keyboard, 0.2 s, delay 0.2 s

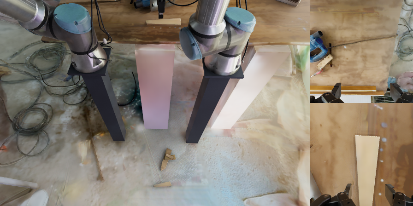R 26 549 892, 0 100 0, 5 0 -100, 63. L -339 201 1000, 1 89 45, -100 0 3, 88. Camera 607, 0 84 55, 100 0 0

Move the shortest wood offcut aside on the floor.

R> a3 f1 s4 x1
